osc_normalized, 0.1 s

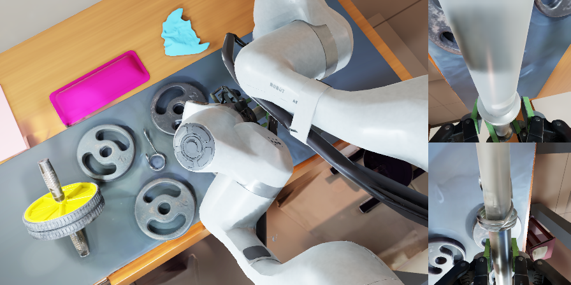R 583 -138 162, -24 12 -96, -97 1 25, 28. L 589 -106 154, 18 -50 -84, 98 2 20, 57. Camera 390 119 1005, 22 -14 -97, -53 -85 0

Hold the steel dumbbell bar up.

[0.000, 0.000, 0.000, 0.000, 0.000, 0.000, 1.00, 0.000, 0.000, 0.000, 0.000, 0.000, 0.000, -0.32]
